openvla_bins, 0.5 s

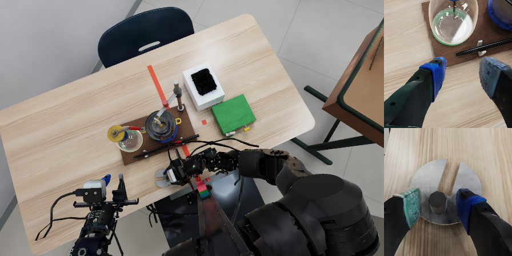R -92 187 724, -81 44 40, -40 -90 18, 28. L -227 146 562, -4 -64 77, 100 -5 1, 31. Camera 770, 0 -20 -98

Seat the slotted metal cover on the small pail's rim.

126 127 127 127 125 130 0 128 128 128 128 128 128 88
